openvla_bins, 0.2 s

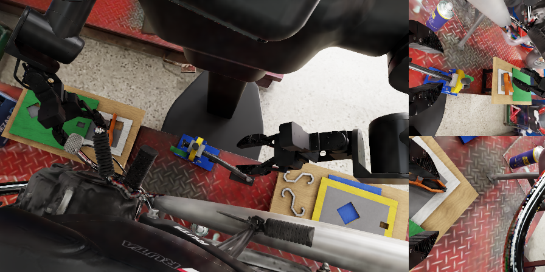R -352 16 764, 20 69 69, -91 40 -14, 86. L 101 56 673, -76 14 63, 8 -95 31, 52. Camera 926, 0 -17 -99

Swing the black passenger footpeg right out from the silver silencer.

85 133 134 140 141 168 250 152 135 94 135 101 95 157
